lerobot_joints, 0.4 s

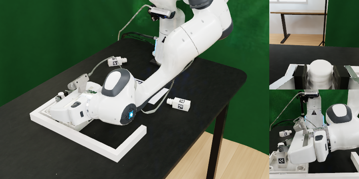R joints 62 80 -62 -106 -17 129 -15, 591 -114 108, -1 -99 -13, -100 1 2, 24. Camera 1278 619 770, -71 -45 -55, -54 84 0
{"j1.pos": 61.8, "j2.pos": 80.4, "j3.pos": -62.1, "j4.pos": -106.1, "j5.pos": -16.9, "j6.pos": 128.9, "j7.pos": -14.9, "grip.pos": 31}

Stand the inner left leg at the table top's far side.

{"j1.pos": 60.9, "j2.pos": 81.1, "j3.pos": -61.8, "j4.pos": -104.1, "j5.pos": -16.1, "j6.pos": 127.8, "j7.pos": -14.2, "grip.pos": 0}
